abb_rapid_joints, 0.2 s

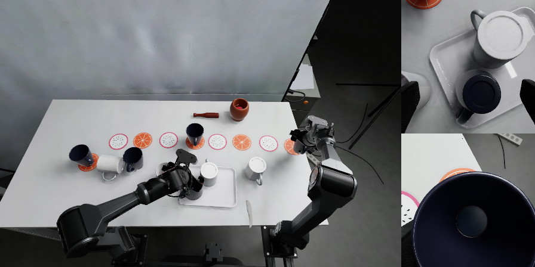R joints -17 104 -72 -4 38 8, 391 -477 118, 38 -21 -90, -50 -87 -1, 83. L joints -53 79 -59 22 52 -41, 226 58 171, 44 -27 -86, -50 -86 2, 99. Camera -94 26 952, 55 -2 -84, -4 -100 0
T_ROB_R: MoveAbsJ [-16.8,103.7,-72.4,-3.6,38.4,7.7], vmax, fine, tool0;
T_ROB_R: g_MoveTo 83.0;
T_ROB_L: MoveAbsJ [-53.4,79.2,-58.6,21.6,52.4,-40.7], vmax, fine, tool0;
T_ROB_L: g_MoveTo 99.1;

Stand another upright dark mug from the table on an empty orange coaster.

T_ROB_R: MoveAbsJ [-15.1,109.9,-80.5,-4.8,38.1,9.6], vmax, fine, tool0;
T_ROB_R: g_MoveTo 42.4;
T_ROB_L: MoveAbsJ [-61.2,76.7,-54.0,23.2,56.5,-49.5], vmax, fine, tool0;
T_ROB_L: g_MoveTo 99.8;
